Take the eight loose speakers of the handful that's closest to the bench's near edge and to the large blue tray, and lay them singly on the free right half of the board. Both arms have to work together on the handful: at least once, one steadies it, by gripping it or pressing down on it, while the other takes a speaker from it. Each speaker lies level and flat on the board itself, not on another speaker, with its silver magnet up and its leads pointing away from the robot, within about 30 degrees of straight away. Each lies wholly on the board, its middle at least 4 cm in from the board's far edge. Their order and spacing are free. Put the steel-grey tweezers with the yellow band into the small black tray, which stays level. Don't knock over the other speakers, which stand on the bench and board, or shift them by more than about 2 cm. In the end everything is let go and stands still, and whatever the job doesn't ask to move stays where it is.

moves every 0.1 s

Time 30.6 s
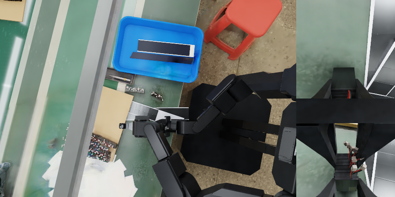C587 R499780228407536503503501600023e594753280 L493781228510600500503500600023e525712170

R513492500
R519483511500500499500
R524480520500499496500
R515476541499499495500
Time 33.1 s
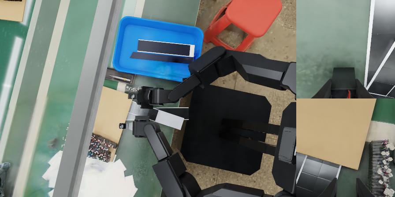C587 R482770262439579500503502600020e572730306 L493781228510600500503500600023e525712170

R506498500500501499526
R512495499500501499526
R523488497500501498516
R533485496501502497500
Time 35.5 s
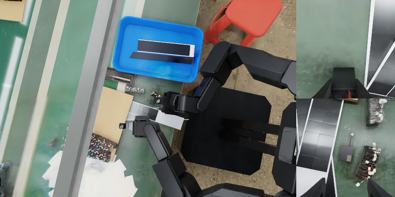C587 R513765257449586506513501599043e577732311 L493781228510600500503500600023e525712170

R495505501499505495491
R487507501498510492495
R481510499497514489500e472488483
R476513497496517486500e467485477
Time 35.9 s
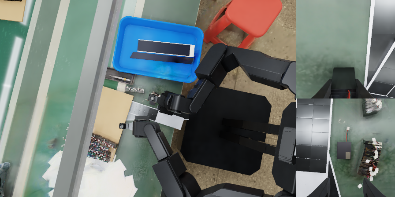C587 R510768257463593508528503596035e572730308 L493781228510600500503500600023e525712170

R472513503498518486500
R480523502498514488500
R486527502498510491500
R494527502499506494500e496503488
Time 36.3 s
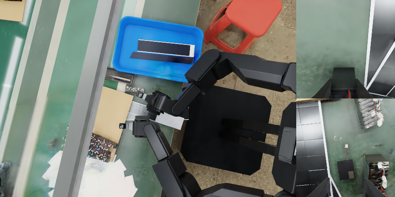C587 R502774258477597509542501591035e565727301 L493781228510600500503500600023e525712170

R499525500500504497500e499503492
R500513499
R501507496
R501504494
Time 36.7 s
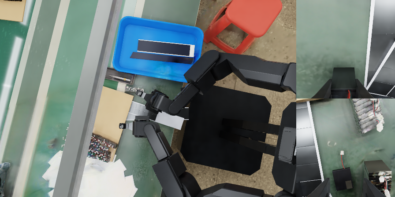C587 R502778260477597511544500590035e565727300 L493781228510600500503500600023e525712170

R501504494
R501504494
R501504494
R501504495
R502503498
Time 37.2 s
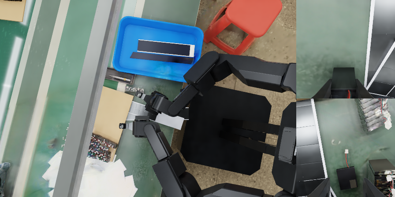C587 R502778258478597511544500590035e564727299 L493781228510600500503500600023e525712170

R502503500
R501502500
hold
hold
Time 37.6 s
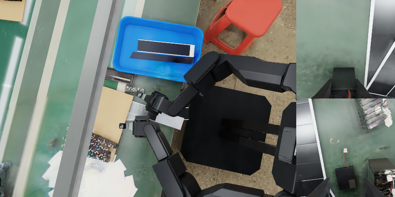C587 R502779258479597511545500590036e565727299 L493781228510600500503500600023e525712170

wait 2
R500503499
R500506499
R501505499
R501505500
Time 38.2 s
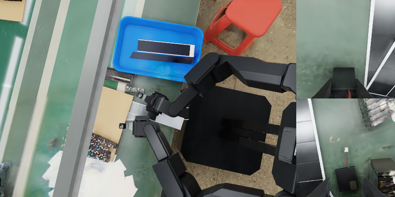C587 R503781258479597511544500590036e565729298 L493781228510600500503500600023e525712170

R499504501
R500505500
R500506500
R499506500e500499500
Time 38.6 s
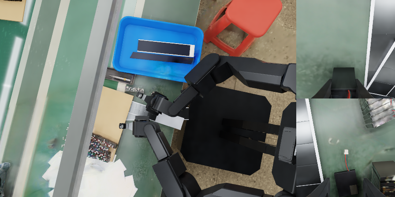C587 R503783258479597510544500590036e566730298 L493781228510600500503500600023e525712170

R499504500e499498501
R498503502
R498504502
R499503501
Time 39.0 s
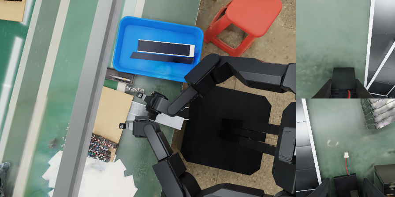C587 R502785258478597511544500590036e566730298 L493781228510600500503500600023e525712170

R500505500
R500500500
R500500500
R499499500
R499498501
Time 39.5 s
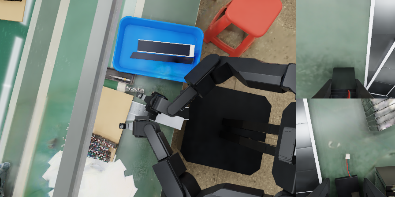C587 R502785258478597511544500590036e566730297 L493781228510600500503500600023e525712170

R499498501
R499497501500500501484
R499497501500500501484
R499498501500500501491
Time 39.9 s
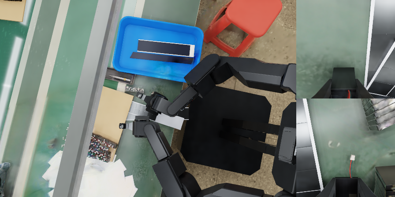C587 R502785258478597510544500590023e566730297 L493781228510600500503500600023e525712170

R499498501
hold
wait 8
R500492501
R500484501
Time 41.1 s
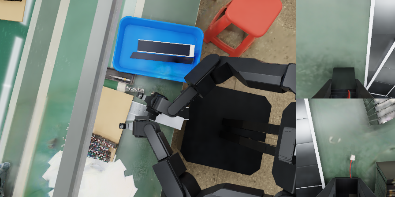C587 R503784257480597509545501589023e565729298 L493781228510600500503500600023e525712170

R496468504
R490452509502498502500
R465458517503491507500
R447474522504486510500
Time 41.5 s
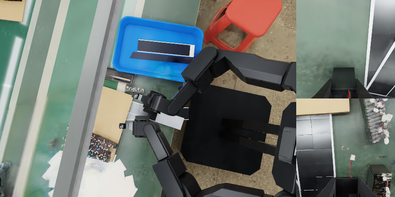C587 R495769258472596508534502594023e560720302 L493781228510600500503500600023e525712170

R443495523502491505500e486480500
R440506524503494503500e481479490
R434503520504495504500
R433501510502495504500
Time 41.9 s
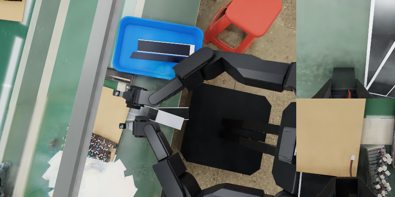C587 R475770263465593506520501598023e554714300 L493781228510600500503500600023e525712170

R447511509501497501500
R460520514502500499500
R479526516502503498500
R491526514501504497500
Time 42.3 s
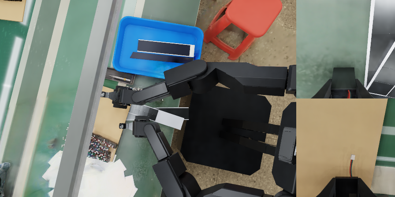C587 R457775264461592504513501599023e545705284 L493781228510600500503500600023e525712170

R497523510500504497500
R497518509501504498500
R498509507501503498500
R502503506501503498500
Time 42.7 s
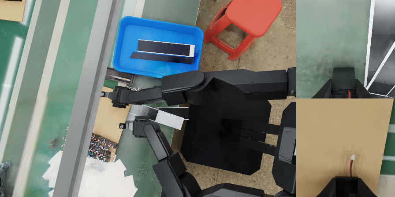C587 R456781264462593505514500599023e542701274 L493781228510600500503500600023e525712170

R501501508e500500503
R500500504
R501501504
R501501504
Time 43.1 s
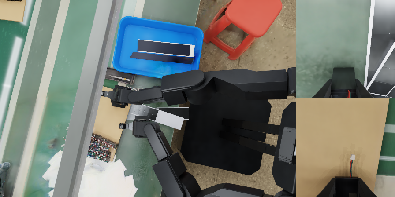C587 R455780265462592506515500599023e542701275 L493781228510600500503500600023e525712170

R501502504
R501502503
R501502501
R501501501
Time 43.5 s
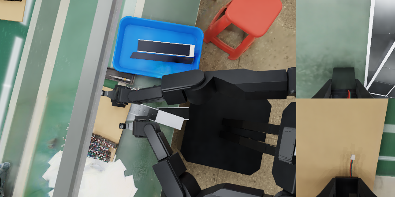C587 R456780266462592505516501599023e542701275 L493781228510600500503500600023e525712170

hold
R500499498
hold
Re499498499
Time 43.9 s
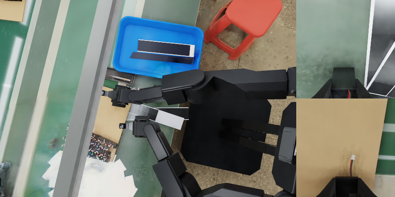C587 R456781265463593504516502599023e542702275 L493781228510600500503500600023e525712170

Re499497498
R497497506504499501500
R499499501
hold
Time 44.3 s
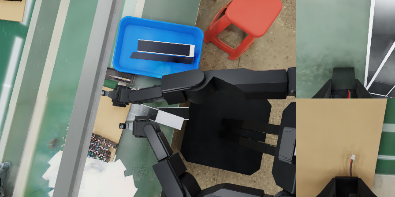C587 R456781266462593506516500599023e542701275 L493781228510600500503500600023e525712170

hold
hold
hold
hold
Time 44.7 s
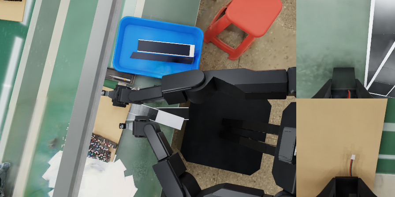C587 R456781266463593505516501599023e542701275 L493781228510600500503500600023e525712170

hold
R501490499500499500534
R503481500500500500534
R510467496499497506523
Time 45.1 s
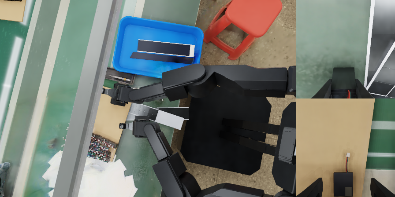C587 R457776268463593508520500598053e544703283 L493781228510600500503500600023e525712170

R523465491500495508505
R546476483499492515500
R563482480500490522500
R578489479500489526500e564551563
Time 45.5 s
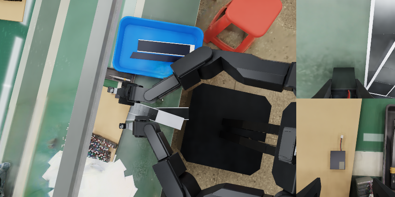C587 R467769268449585509517499599055e555712301 L493781228510600500503500600023e525712170

R590492479501489528500e572552557
R596491478500489529500e576550548
R598489475499489529500e577546539
R586495463499490526500
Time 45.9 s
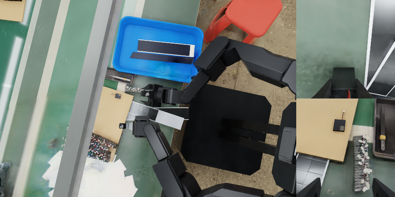C587 R494766265421561509509498600055e576728314 L493781228510600500503500600023e525712170

R570504452498491521500
R535511442498494513500
R513513441498497509500
R497511440498498509500
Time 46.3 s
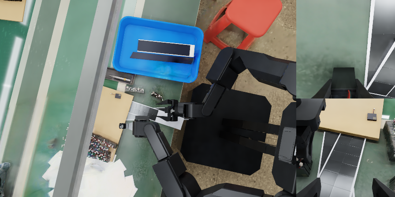C587 R507769245409542502502501600055e586741305 L493781228510600500503500600023e525712170

R499521447500500507500
R499528459501501504500
R494527464501501502500
R485518483
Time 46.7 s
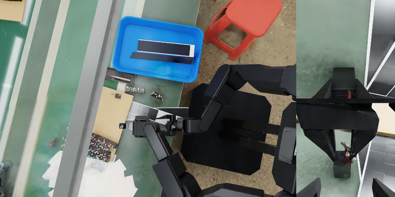C587 R505776228406535501501501600055e586747289 L493781228510600500503500600023e525712170

R481515496
R481511504
R482510505
R487502499
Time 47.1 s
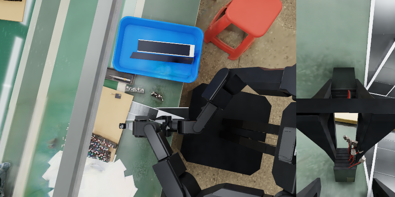C587 R500781228407536502502500600055e584747285 L493781228510600500503500600023e525712170

R492497499
R496498500
R496498499
R496498500
R497498500
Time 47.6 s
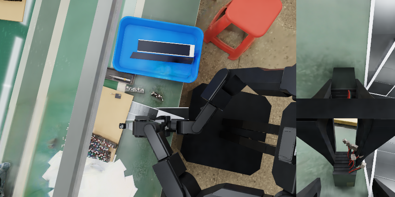C587 R500781228407536503503500600055e584747285 L493781228510600500503500600023e525712170

R497498499
R498498499
R498499499
hold
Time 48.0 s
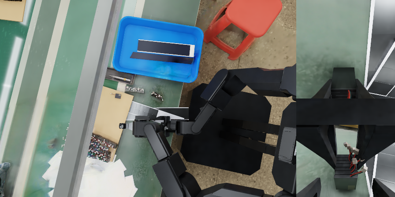C587 R499780228407536503503500600055e583747284 L493781228510600500503500600023e525712170

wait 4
R499499500
hold
hold
hold
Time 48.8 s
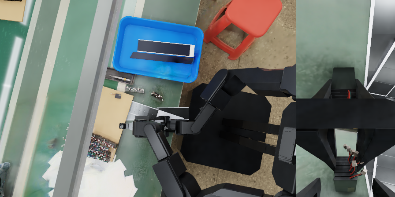C587 R498780228407536503503500600055e583747284 L493781228510600500503500600023e525712170

hold
hold
R500500499500500500465
R500500500500501500465
R500501500500500500478
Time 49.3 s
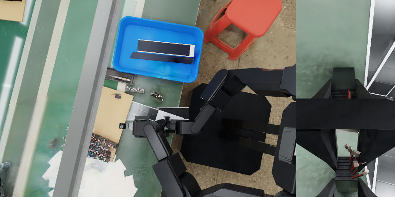C587 R498780228407536503503501600023e583747284 L493781228510600500503500600023e525712170

hold
R501501501
R501501502
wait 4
R507496500
R513492499
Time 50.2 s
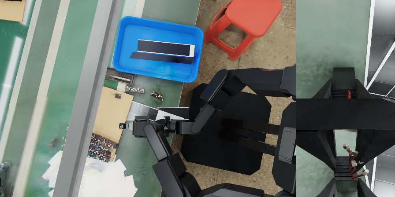C587 R498780228407536504504501600023e583747284 L493781228510600500503500600023e525712170

R519484510500500498500
R524479519499499496500
R516475539499498496500
R506475551499498494500
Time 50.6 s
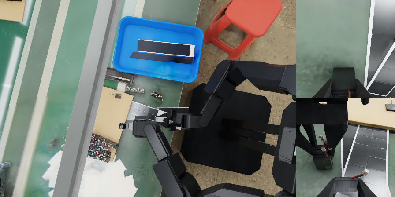C587 R507775239411545504505500600023e585744297 L493781228510600500503500600023e525712170

R493471559499499493500
R489471558499499492500
R470479539499500488500
R451487522499501484500
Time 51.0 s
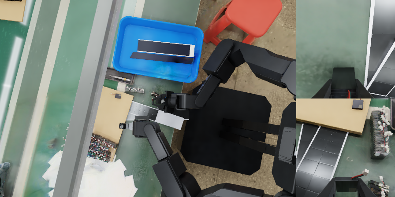C587 R504771258420560503504501600023e583734315 L493781228510600500503500600023e525712170

R434492502499502485500
R431498495500503485500
R437510492501503484500
R439512497501504484500
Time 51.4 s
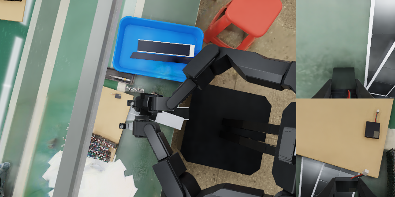C587 R477771254438578500503502600023e561721303 L493781228510600500503500600023e525712170

R449518504501505489500
R457521507502504495500
R471525506501503496500
R478525507501503497500 L501500502
